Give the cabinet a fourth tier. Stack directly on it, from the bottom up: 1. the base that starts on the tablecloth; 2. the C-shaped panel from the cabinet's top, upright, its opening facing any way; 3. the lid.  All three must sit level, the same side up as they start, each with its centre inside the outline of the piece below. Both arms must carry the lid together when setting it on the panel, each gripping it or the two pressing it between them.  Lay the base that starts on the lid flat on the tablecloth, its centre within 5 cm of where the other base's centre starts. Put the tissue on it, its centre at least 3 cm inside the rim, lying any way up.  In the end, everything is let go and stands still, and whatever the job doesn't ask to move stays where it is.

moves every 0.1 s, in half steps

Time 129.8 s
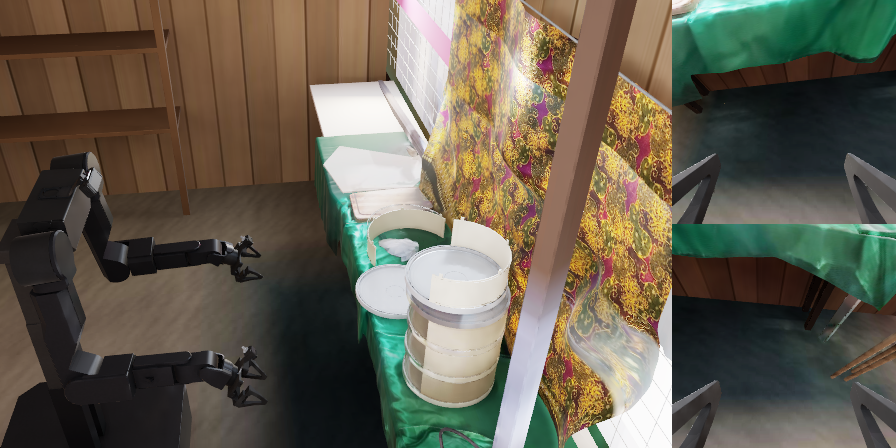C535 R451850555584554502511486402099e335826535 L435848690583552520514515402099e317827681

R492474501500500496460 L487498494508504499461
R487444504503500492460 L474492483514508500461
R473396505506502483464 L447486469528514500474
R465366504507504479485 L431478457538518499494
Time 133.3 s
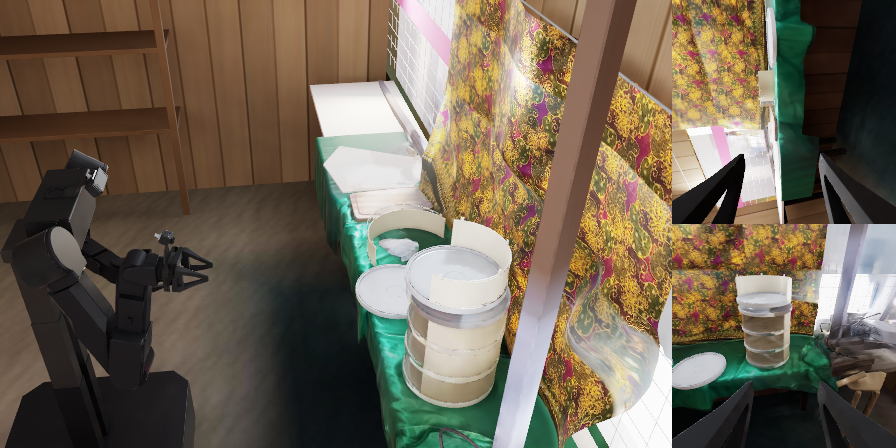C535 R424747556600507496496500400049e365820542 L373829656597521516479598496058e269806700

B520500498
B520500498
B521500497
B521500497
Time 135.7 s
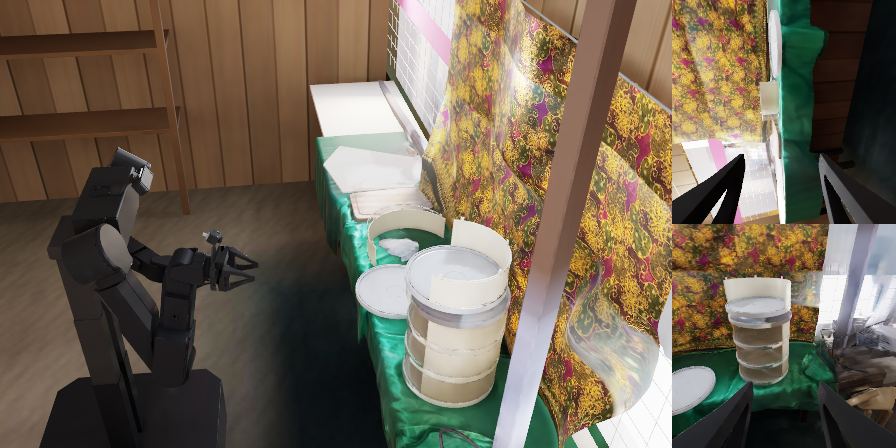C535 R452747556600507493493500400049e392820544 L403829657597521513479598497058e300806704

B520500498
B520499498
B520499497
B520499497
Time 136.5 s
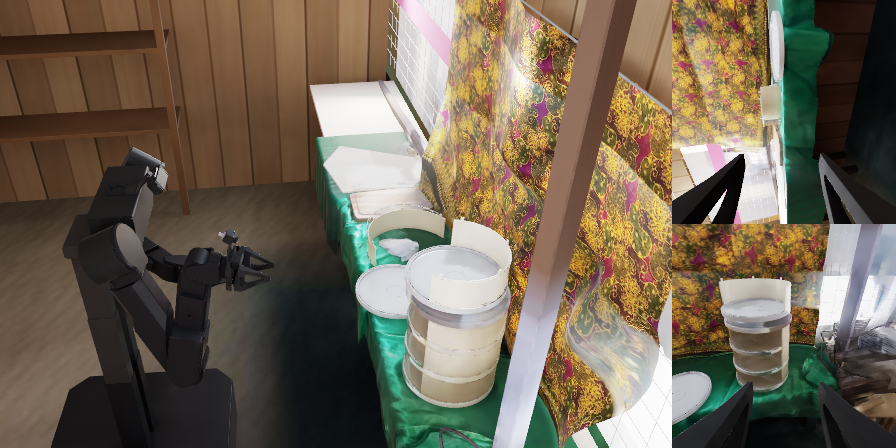C535 R461747556599507492492500400049e401820544 L413829658597521512479598497058e311806705

B521499497
B521499497
B520499498
B520499498
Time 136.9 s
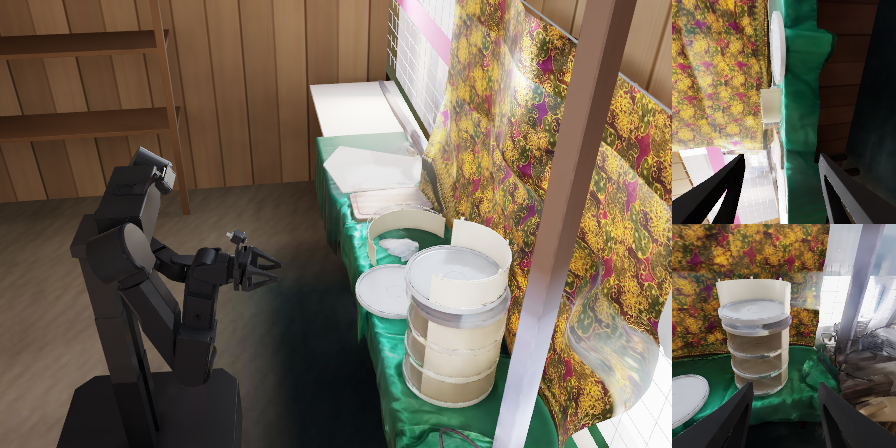C535 R466746555599507492492500400049e406820544 L418829658597521512479598497058e316806706

B520500498
B520500498
B521500498
B521499497
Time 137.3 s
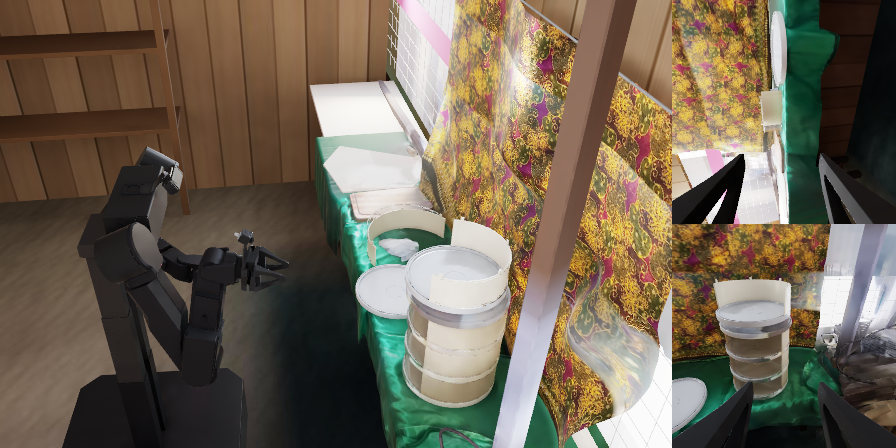C535 R471746555599507491491500400049e410820544 L423829658597521511479598497058e321806706

B521499498
B521499498
B521499497
B521499497
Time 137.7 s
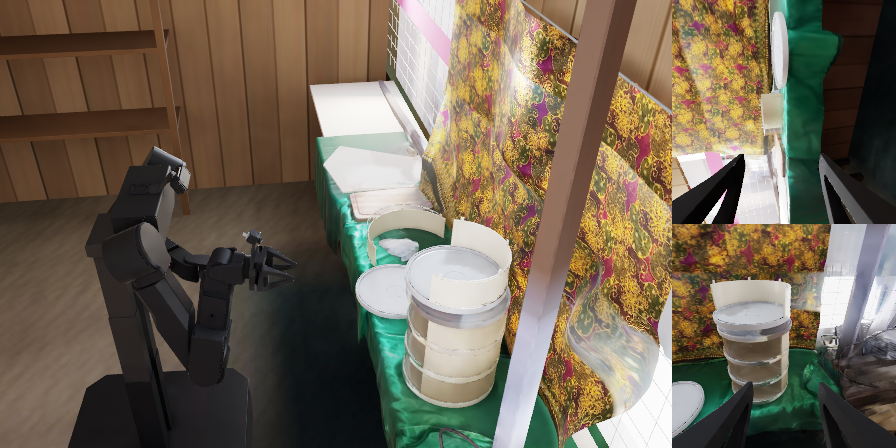C535 R475746555599507491491500400049e414820544 L428829658597521511479598497058e326806707

B520500498
B520500498
B520500498
B520499498
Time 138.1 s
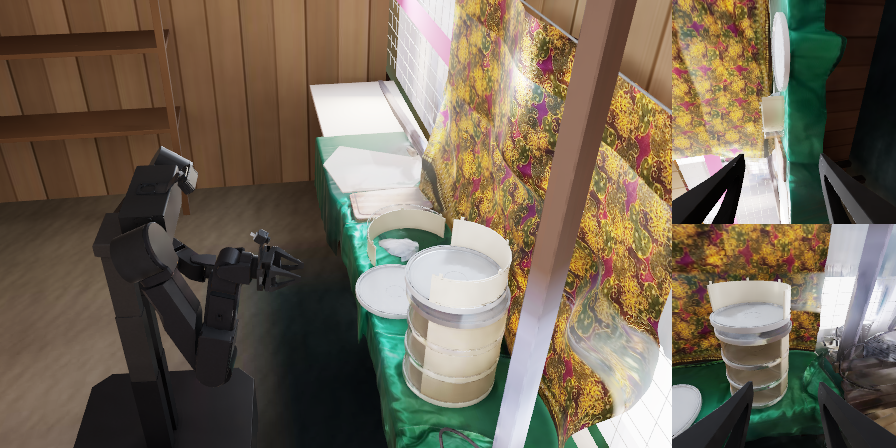C535 R480746555599507490490500400049e419820544 L433829658597521511479598497058e332806707

B521499498
B521499498
B521499497
B521500497
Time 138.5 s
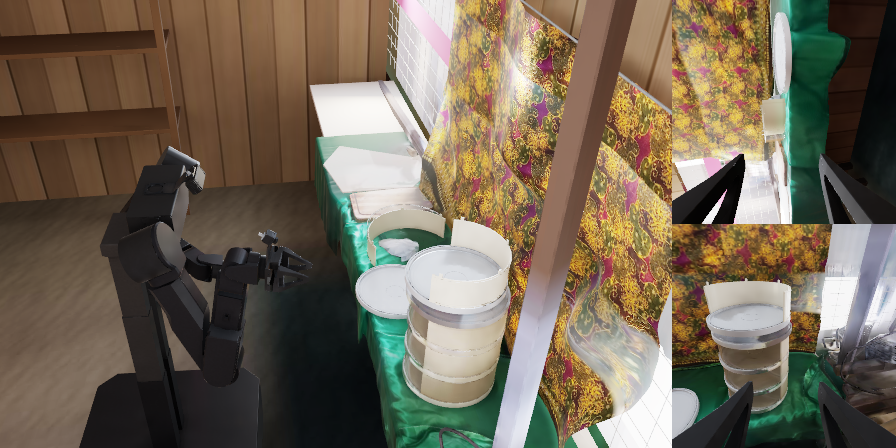C535 R484746555599507490490500401049e424820544 L438829658597521510479598498058e337806708

B521500498
B520500498
B520499498
B520499498
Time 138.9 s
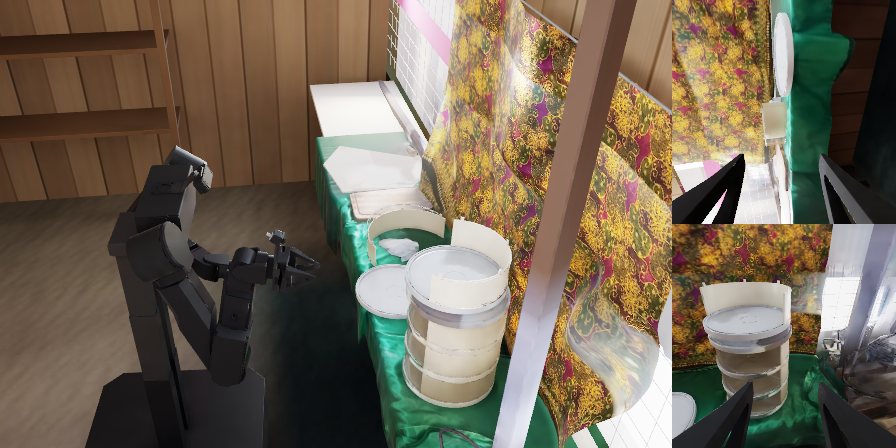C535 R489746555599507490490500401049e428820545 L443829658597521510479598498058e342806708

B520499498
B521499497
B521499497
B521499498
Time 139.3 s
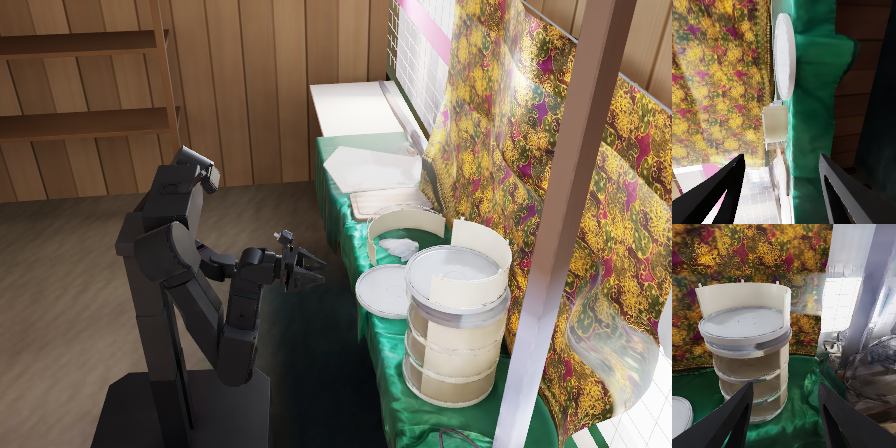C535 R494746554599507489489500401049e433820544 L448829658597521509479598498058e348806709

B521500498
B521500498
B521500498
B520499498
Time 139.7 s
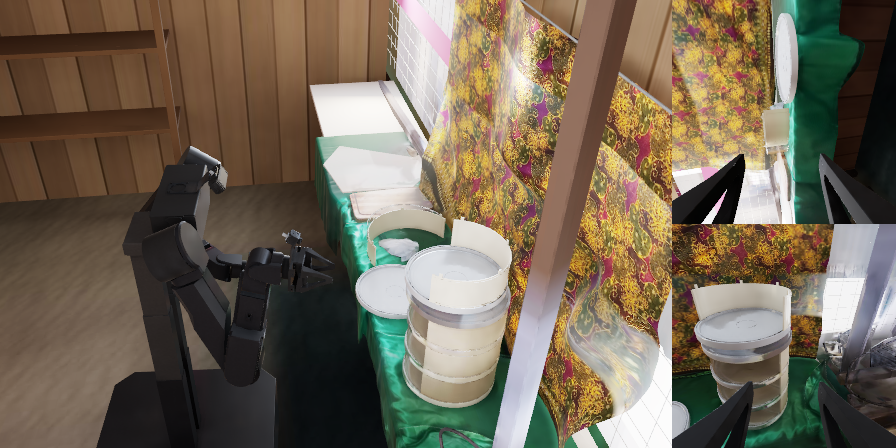C535 R498746554599507489489500401049e438820545 L454829658597521509479598498058e353806709

B520499497
B520499497
B520499497
B521500498
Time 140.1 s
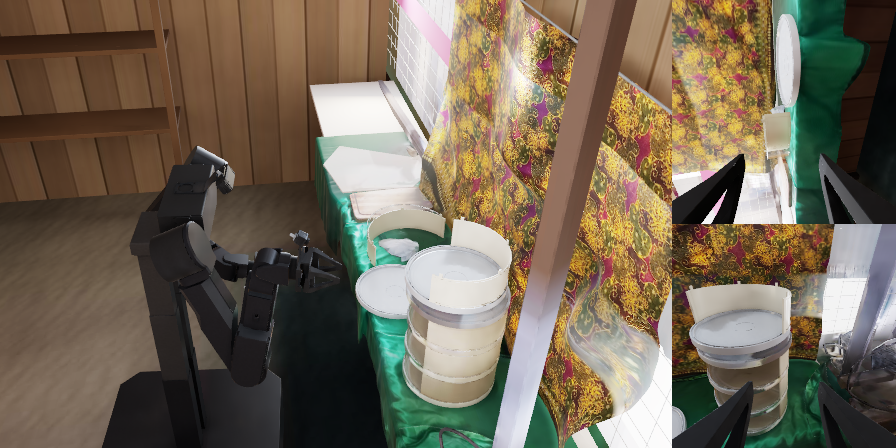C535 R503746554599507488488500401049e442820544 L459829657597521508479598498058e358806709

B521500498
B521500498
B521499498
B521499498
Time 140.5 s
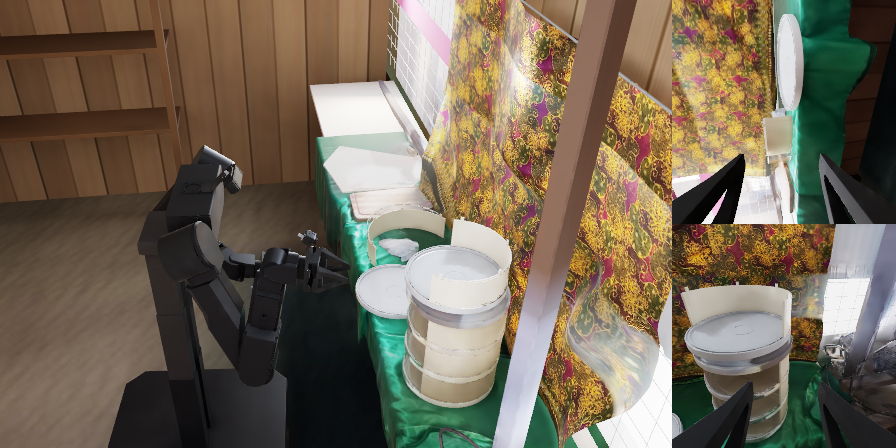C535 R507746553599507488488500401049e447820544 L464829658597521508479598498058e364806710

B521499498
B521499497
B521499498
B520500498
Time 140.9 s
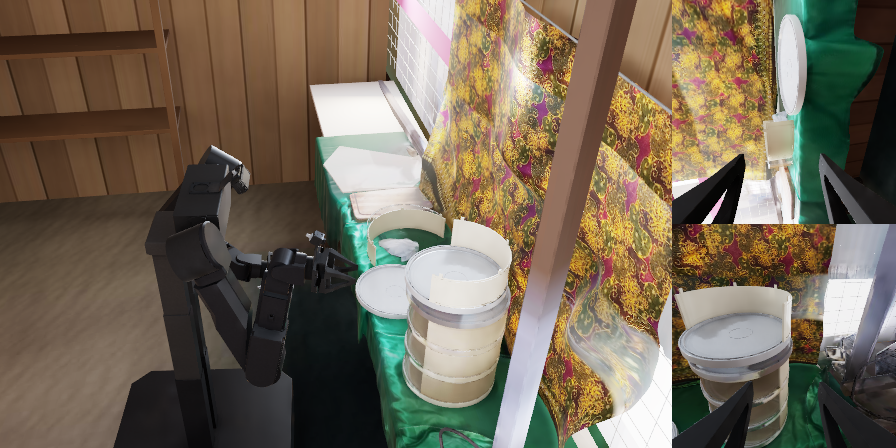C535 R512746553599507487487500401049e451820544 L469829657598521507479598498058e369806710

B520500498
B520500497
B520499497
B521499498
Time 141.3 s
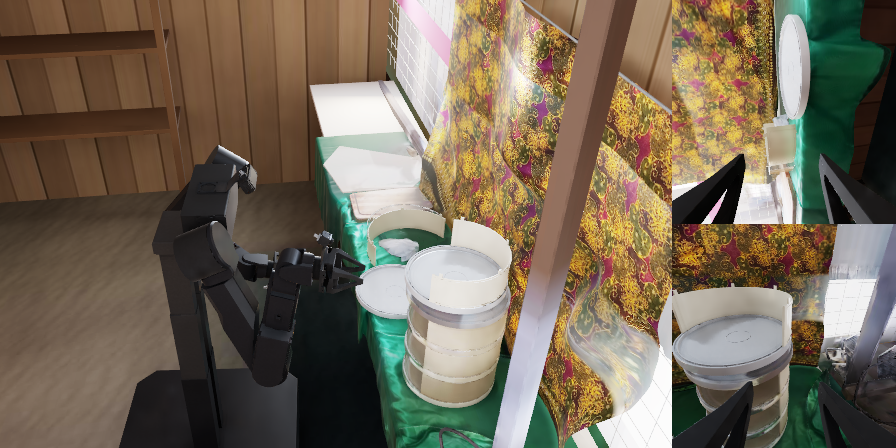C535 R517746553599507487487500401049e456820544 L474829657598521507479598498058e374806710

B521499498
B521499498
B521500497
B521500497
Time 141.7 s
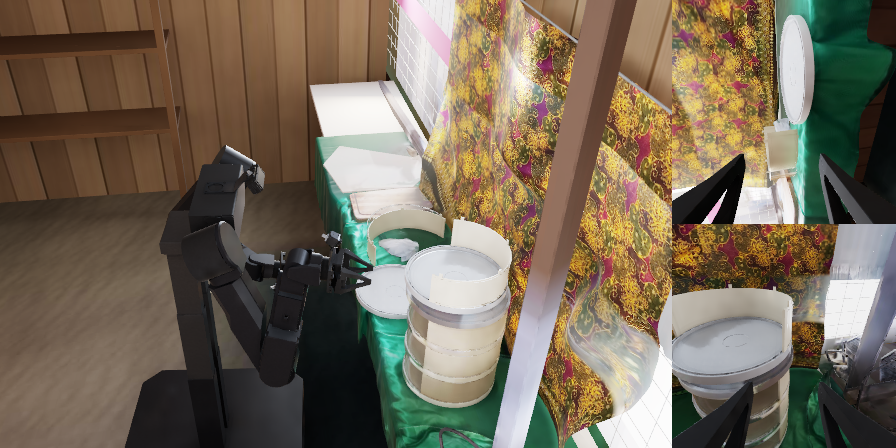C535 R521746552599507486486500401049e460820544 L478829657598521507479598498058e379806710

B521500498
B521499498
B520499498
B520499498
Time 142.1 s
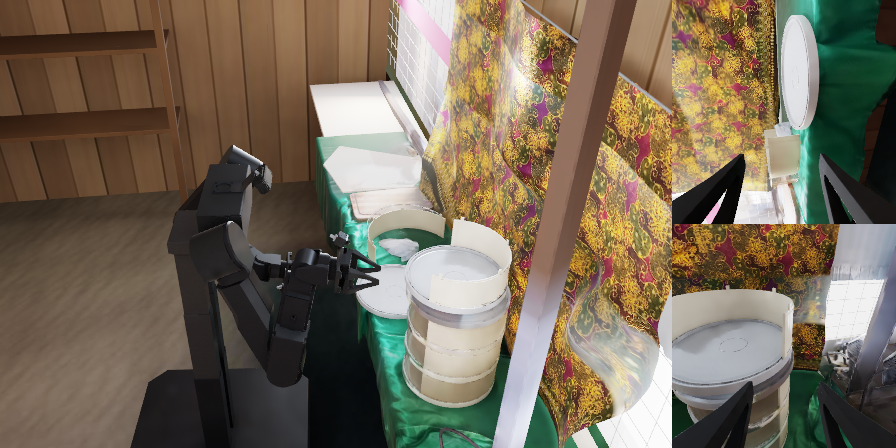C535 R526746552599507486486500401049e465820544 L484829657598521506479598498058e385806711

B520499498
B520499498
B521500498
B521500497
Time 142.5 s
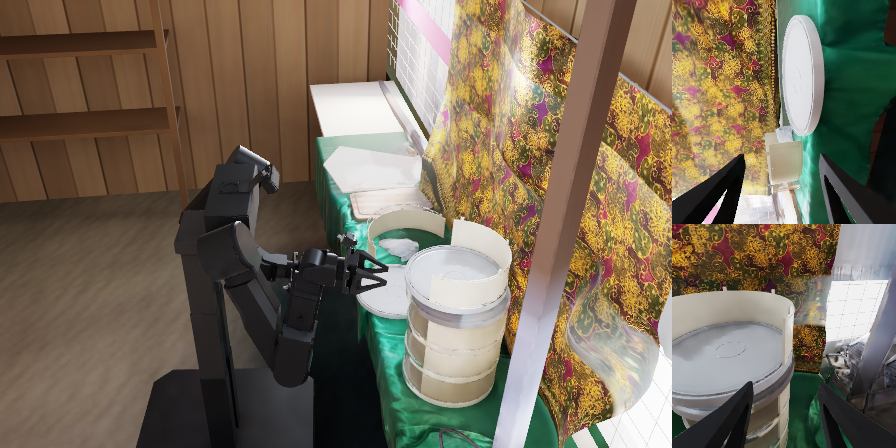C535 R530746552599507486486500401049e469820544 L489829657598521506479598499058e390806711

B521500497
B516499498
B511499499
B506499500
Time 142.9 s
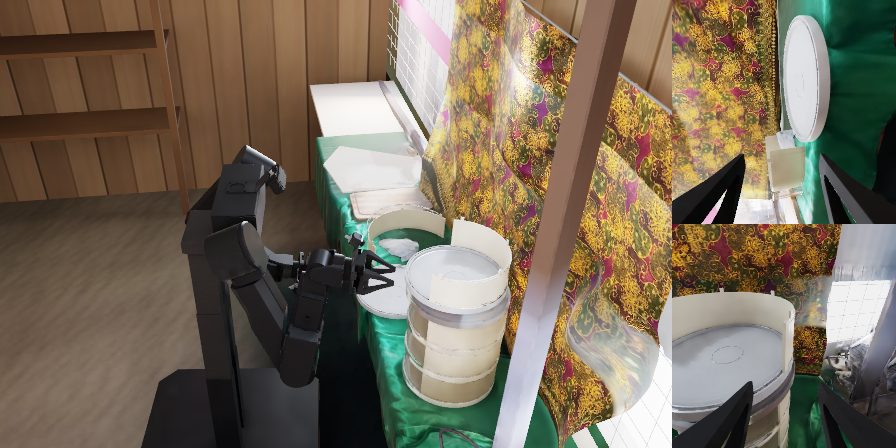C535 R534746551599507485485500401049e473820544 L493829656598521505479598499058e394806711

hold
hold
hold
R514502498500508500481 L514524502502500492481
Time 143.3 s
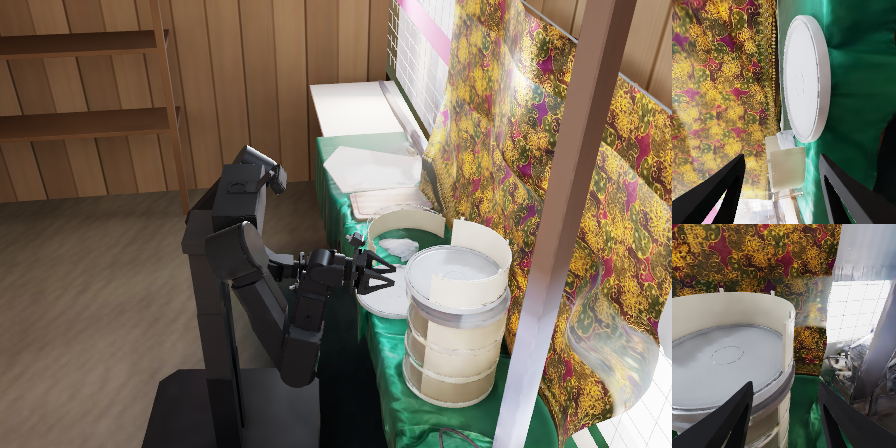C535 R534746551599507485485500401049e474820544 L493829656598521505479598499058e395806711

R528504498500514500481 L526548502502500486481
R550512509502518502490 L540590505506498486489
R564518507502526504500 L546606503506496482500
R572524515504524506500 L552598505506496486500
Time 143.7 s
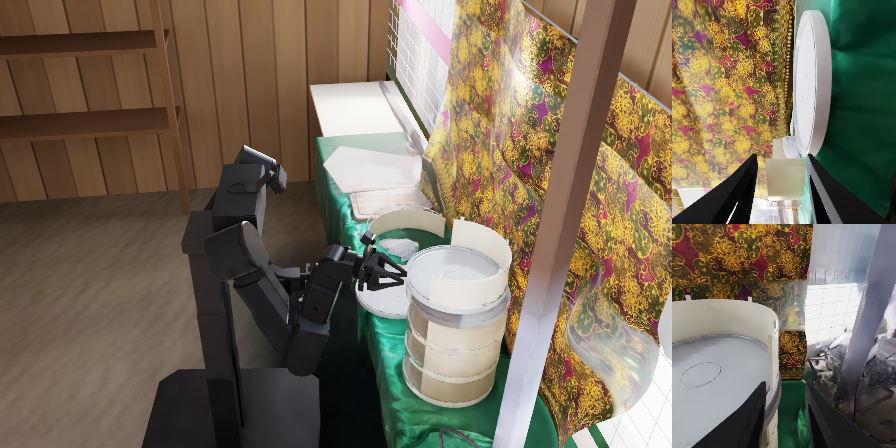C535 R542747549594504465465499406030e477821555 L502839657600503506497600498038e402813706

R572524515504524506500 L554588507506498494500
R564520509502518506500 L554552507
R558518507502508506500e520490502 L552534507502498498500
R544512495500506504500e518490474 L546516507
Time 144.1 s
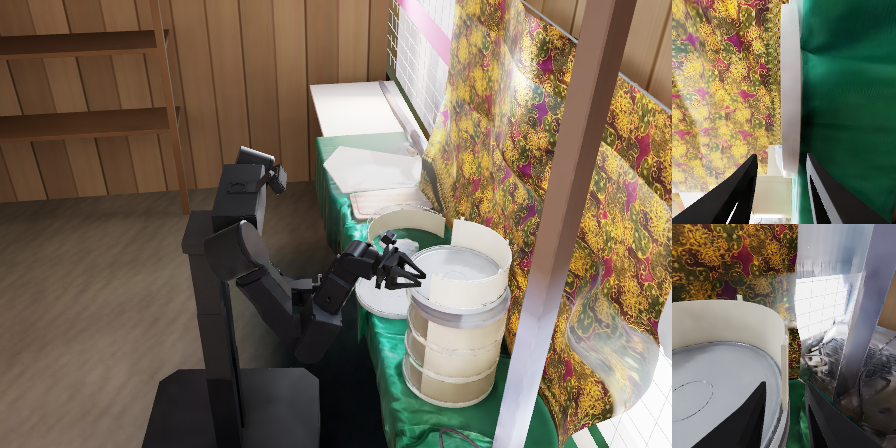C535 R552749550589507455455502411030e481819563 L511848657600499506501600500038e411818703

R538508489496502502500 L544514507
R534506479494502502500 L542508507
R534510481 L544504509
R530508481 L538504509
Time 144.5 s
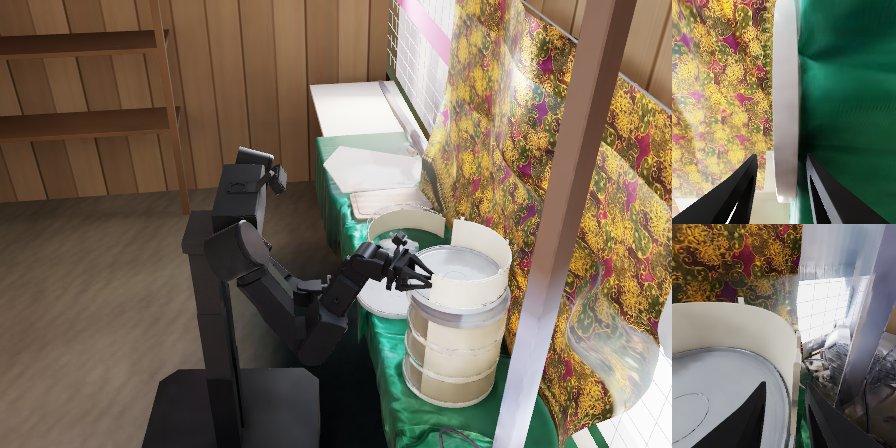C535 R558749549589506455455501411030e483818560 L518848657600500506500600500038e416820702

R524508480e509492464 L530504508
R514506484e507494466 L516506508
R508502488 L508506508
R506504500 L506506508
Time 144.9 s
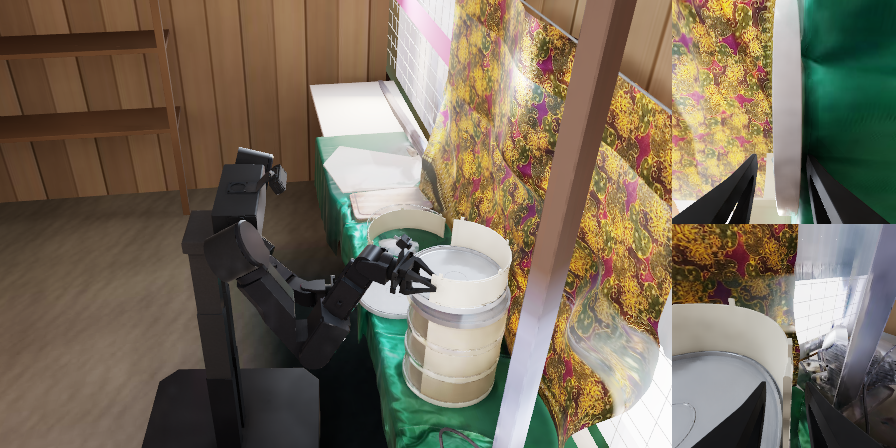C535 R560750546588506454454500411030e484817556 L521848657600499506501600500038e419821701

R506504500 L506506508
R504504500500500502471 L506506508500496502461
R504504500500500502471 L504502506500498500461
R504502500498500500484 L502500502500500500474
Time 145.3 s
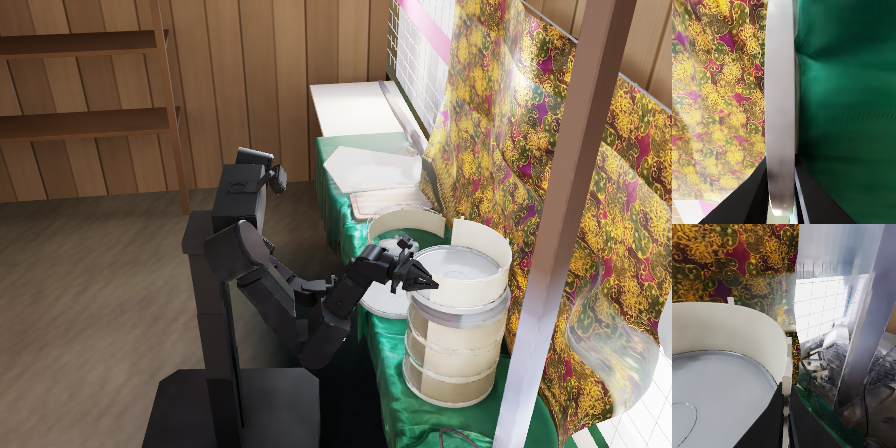C535 R560750547588507454454500411002e485817556 L521849658600500507500600500017e419821701

L502502504500500500484
R502504498 L502500502500500500484
R500504498 L502502502502500500484
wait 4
R500484500 L496478500
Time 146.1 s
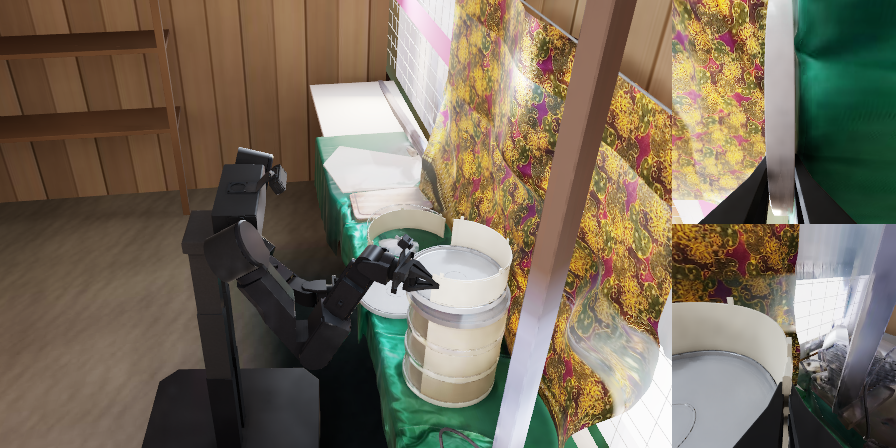C535 R561750546588507454454500411002e485816556 L522849658600500507500600500017e419821701

R500466498 L494458496
R500450500 L492430494
R500442500500500496498 L490412494
R504440506500494496498 L496382492496500494490
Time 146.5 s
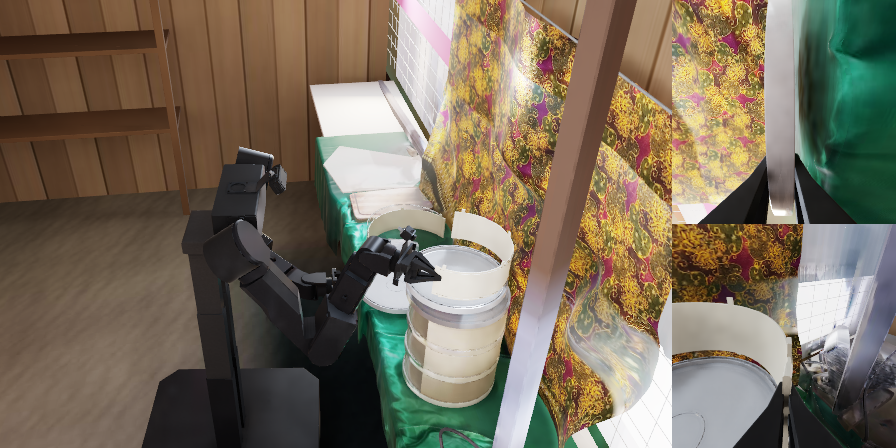C535 R562743547589509456455499410002e492812555 L521840657600504507496600503017e417819704

R508438510500488496498 L500364492494500492490
R516438520500478496498 L502346490492504490490
R522436526500472494498 L502346492494504492490
R526446524502472494498e538464497 L510342494494508490490
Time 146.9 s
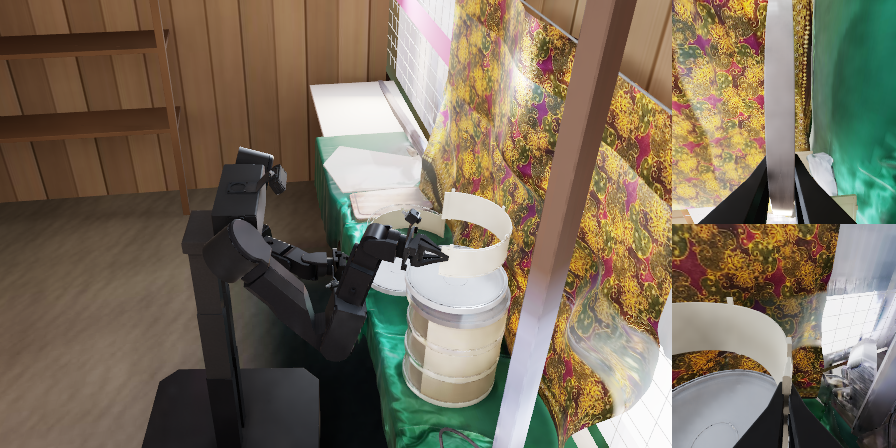C535 R566733554596508473473499404002e500805552 L522819656600507506493600503017e418818707

R528456526502470496498e532468499 L520332494492510486490
R528472528502470498498 L528326498496514486490
R528478528500470498498 L526330496494516488490
R530486526500470498498 L526328498496516484490
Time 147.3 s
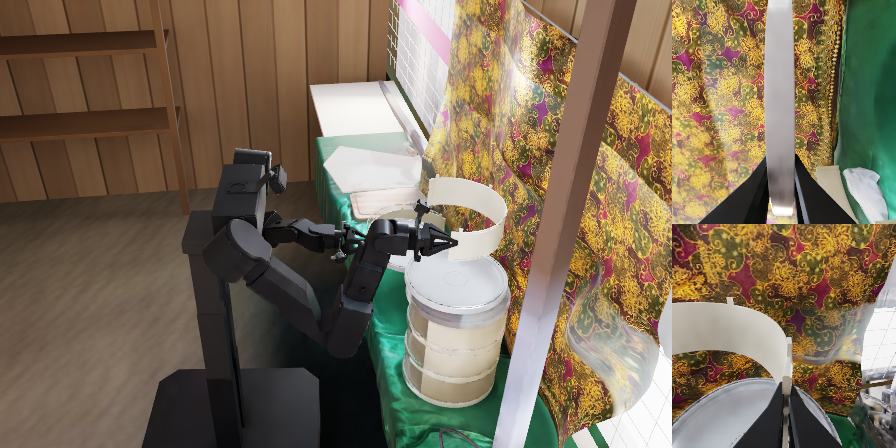C535 R572729562600507498498500400002e503801551 L529794655600508496492600502017e434818709

R532490525502470498498 L524330500496514484490
R532492527502470500498 L524334502498514484490
R532492525500472500498 L524332504496512484490
R528490520500474498498 L526342490494512484490
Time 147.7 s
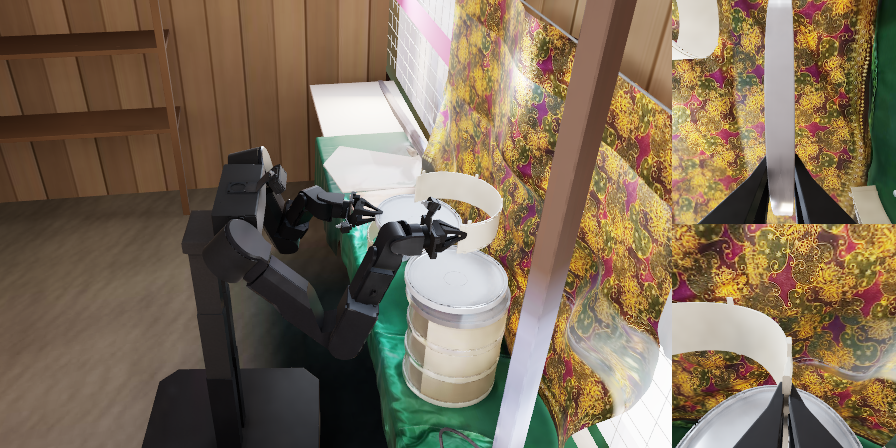C535 R578729569598508519519500402002e504799548 L534771654599509485492600503017e457817707

R522494514502480498498 L532348481494510482490e673452449
R516494506502488500498 L533400449496512490490e637446464
R510492504502492500498e504488482 L543444435500508494490
R504486498e504490480 L538496403500514504490
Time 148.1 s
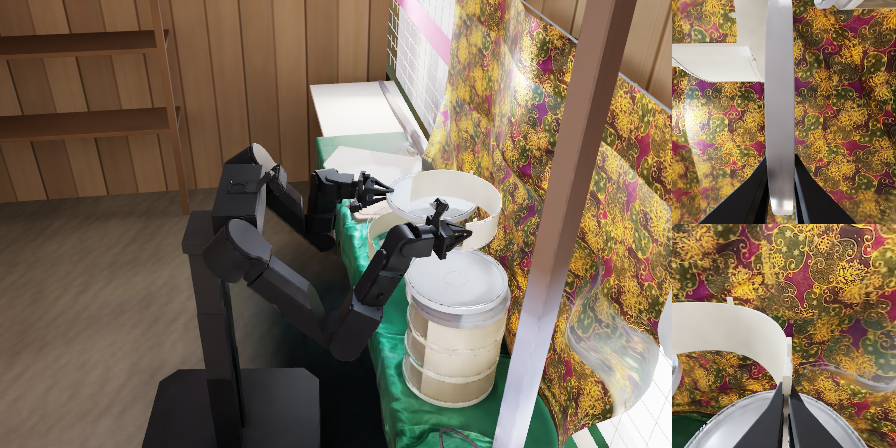C535 R581729571595508531531501405002e505797545 L542749645598499479501600500017e486808697

R500490496 L528508384500516502490e551482453
R498490502 L524506386502516500490e547476465
R496490504 L526512390506514502490
R496490504 L524508396500514502490
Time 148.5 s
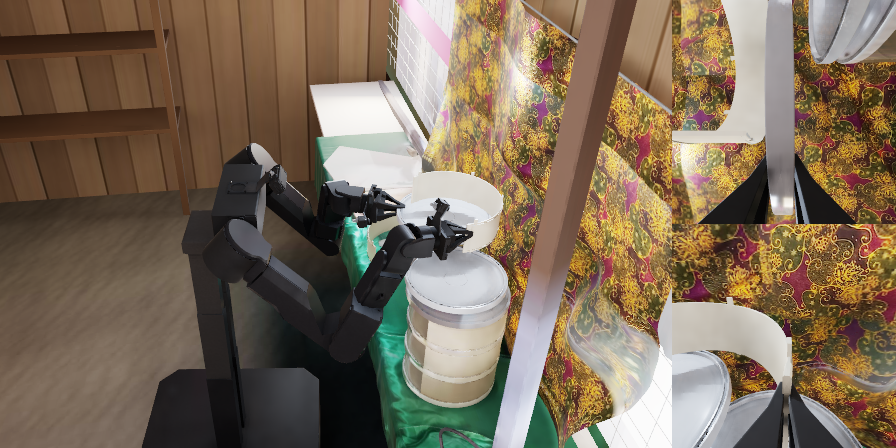C535 R582729571595508530530501405002e505797543 L548749626596500472500600500017e495805688

R496490504 L522506400500514502490
R496490504 L515508428502510502490
R498492504e500496488 L509504448502506500490
R498496504e500498488 L500502472
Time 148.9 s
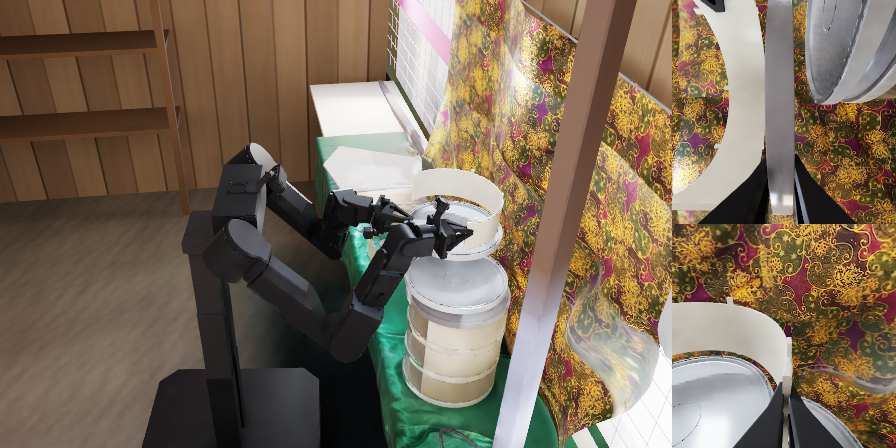C535 R582728571595508531531502405002e505796543 L551751615595501468499600500017e499803682

L496500482
R498498496 L494498490
L494498490
L494498492
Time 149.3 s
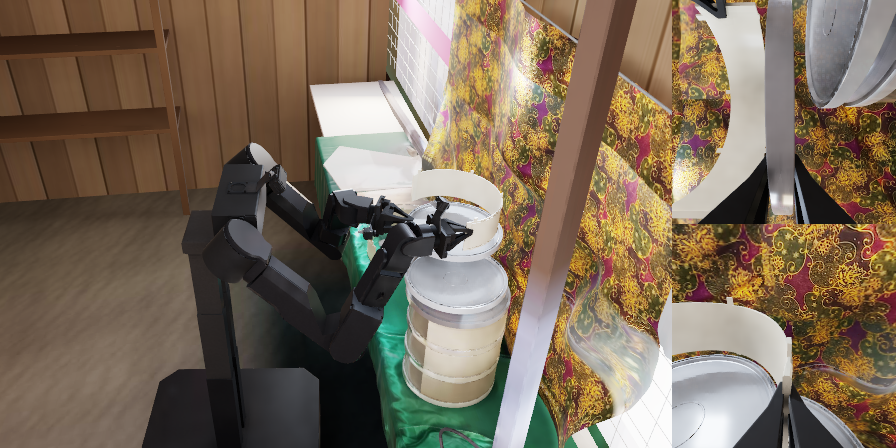C535 R582728572595508531531501405002e505796542 L551750614594501467499600500017e499803681

L494498492
L494496494
L496498496
L498500496
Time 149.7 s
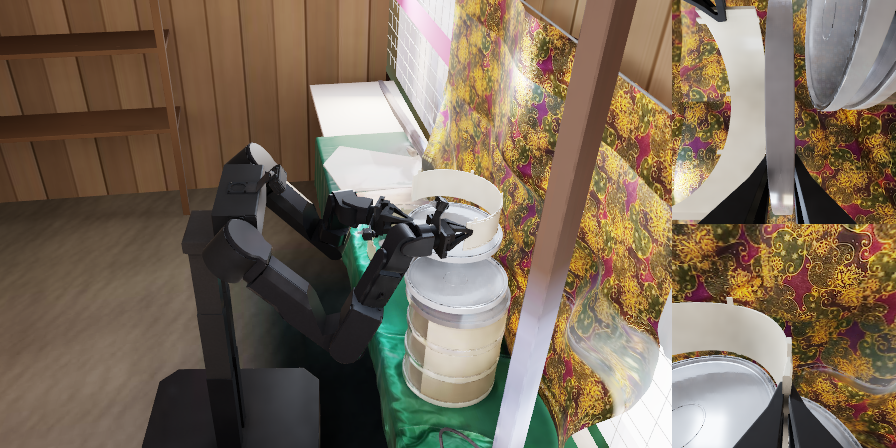C535 R581728571595508531531501405002e505796542 L551750613594501466499600501017e499803681

hold
hold
hold
R504516506
R510532512
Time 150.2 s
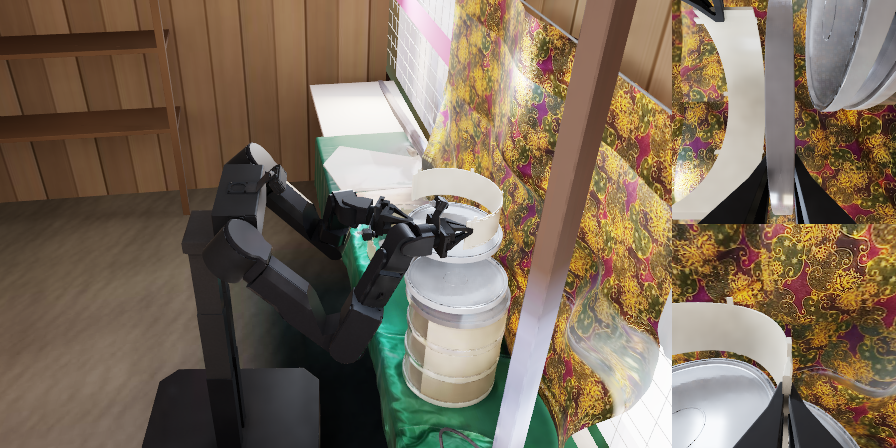C535 R581727571595506531531501405002e505796542 L551750613594501466500600501017e499803681

R512548516
R514558516
R510552512500500506498
R508540510
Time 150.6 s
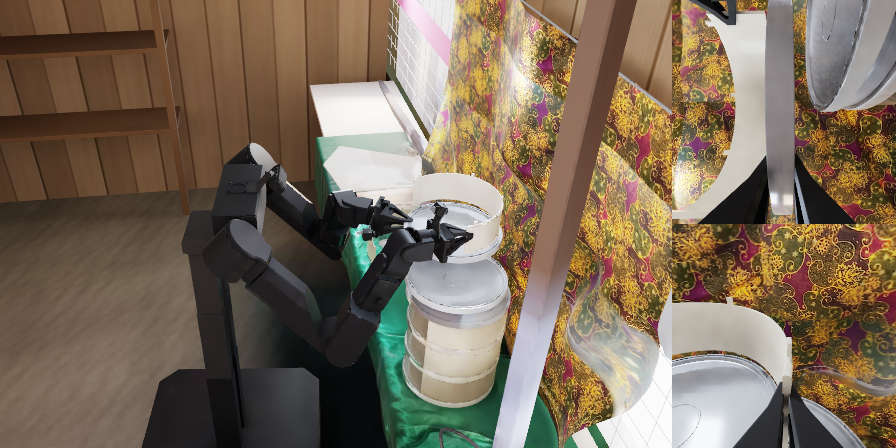C535 R582731572595504530530500405002e503799542 L551750613594500466500600501016e499803681

R506532510
R506526510
R506522510500498506528
R506522510500498506528
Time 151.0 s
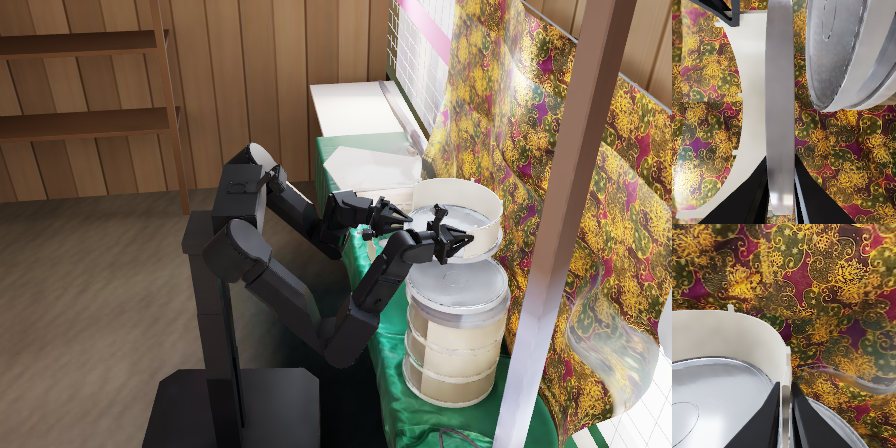C535 R582732572595504530530500405017e502800542 L551750613594501466500600501016e499803681

R506522510500498504522
R506520510
R506518506
R504510502
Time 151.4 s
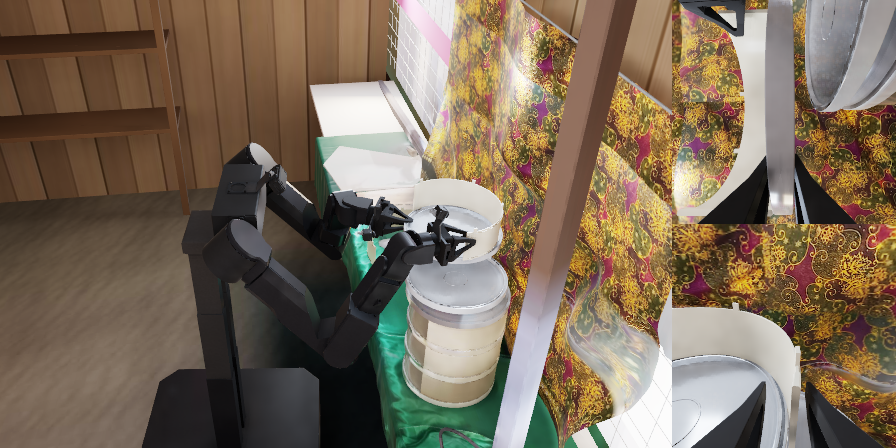C535 R583734573595505531531501405030e501801543 L551751613594501466500600501016e499803681

R502504500
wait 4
R476500492
R450498485
R424490475494500494500
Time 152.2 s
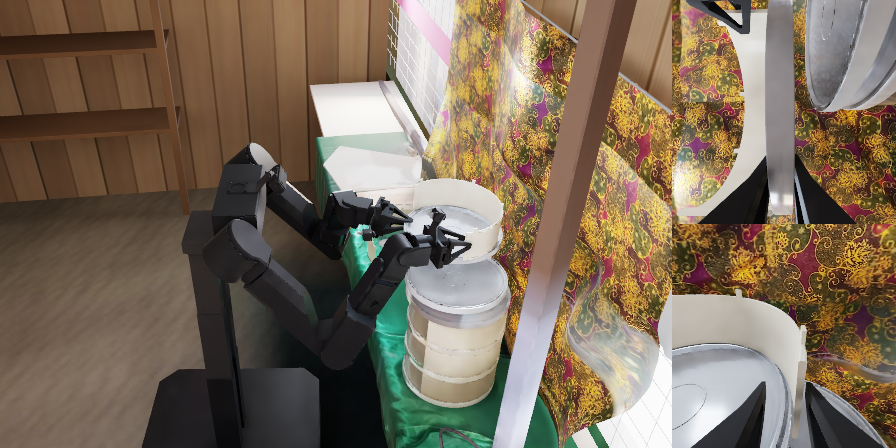C535 R580737573595509531531500405030e500802543 L551751613594501466500600501016e499803681

R413480465488498488500
R427486453470498478500 L496498524500498500490
R445496449454496469500 L493494546500494500490
R455512449444494471500 L489488584498486500490
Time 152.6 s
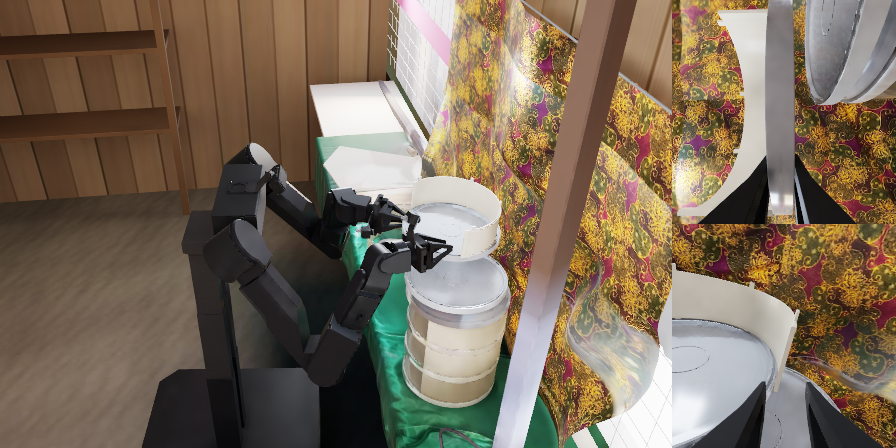C535 R568737569594503534534480408030e492804531 L550750615594501467499600501016e499803682

R455514449440494469500 L488486612498480498490
R451512451439492467500 L482486630498478498490
R451512451438494469500 L480484640500478498490
R453512449436496469500 L480478646498476496490e458490599
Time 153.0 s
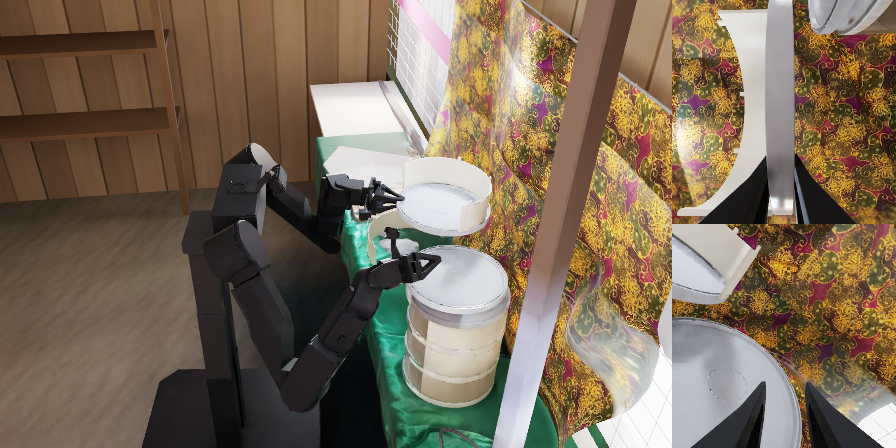C535 R560741560591499542530433433030e475799508 L547748640598502480498600500016e492805694

R453510453437494467500e417450407 L480480648498474496490e450480617
R453510455439492467500 L482484650504474496490
R451512457436492469500 L480484646500474498490
R453512461440492469500 L478488644500474500490
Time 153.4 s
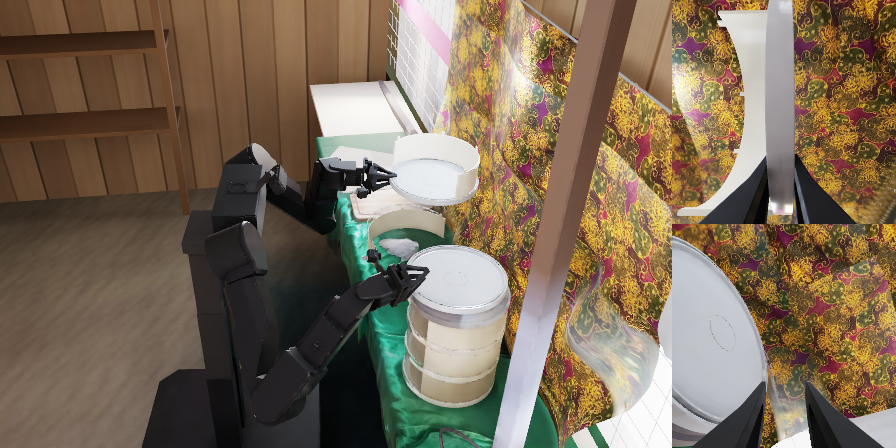C535 R552745551587497548514406470030e460791494 L544745668600501496499600500016e480801714

R453512465440490469500 L480484644500474498490e413474597
R460532477454486477500 L480484646502476498490e403470595
R466548487468484484500 L480488646504474500490
R480564498484482494500 L482490644500474502490
